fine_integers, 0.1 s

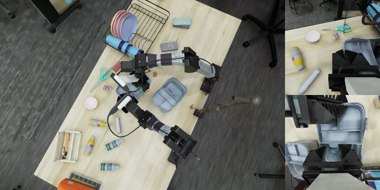R 385 22 79, -12 32 -94, 92 -32 -23, 50. L 459 133 93, 82 -26 -51, -30 -96 0, 4. Camera 239 257 1244, 9 -16 -98, -90 -45 -1
38492,2225,7931,-23033,-15894,-1189,4979,45949,13268,9257,25815,-3877,14597,396

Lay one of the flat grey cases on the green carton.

40231,1442,10445,-23566,-15638,-3222,4948,45972,13294,9253,25807,-3873,14591,0
